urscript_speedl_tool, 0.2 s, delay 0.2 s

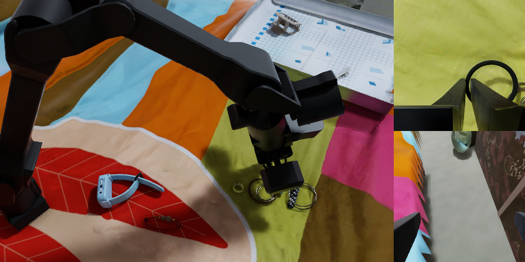R 639 256 -28, 48 65 59, 77 0 -63, 86. L 139 490 421, 26 88 40, 21 35 -91, 4. Camera 549, 0 72 69, 100 0 0

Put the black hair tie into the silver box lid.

speedl(in_tool([0.000, 0.000, 0.000, 0.00, 0.00, 0.00]), a=5) # right
rq_move(0) # right
speedl(in_tool([0.033, -0.024, -0.013, -0.05, 0.06, -0.09]), a=5) # left
rq_move(253) # left
